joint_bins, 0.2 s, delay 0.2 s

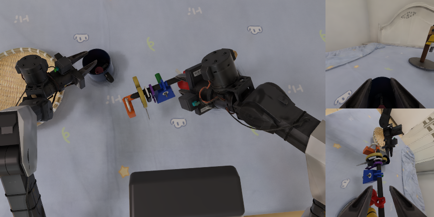R joints 41 106 -103 31 -3 -79, 402 -33 268, 44 51 -73, 77 20 61, 35. L joints 2 125 -76 -39 -46 22, 547 224 131, 62 -71 -34, -76 -65 -2, 36. Camera 168 32 1002, 23 -2 -97, -8 -100 0

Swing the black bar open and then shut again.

126 131 120 135 130 124 94 128 128 128 128 128 128 100
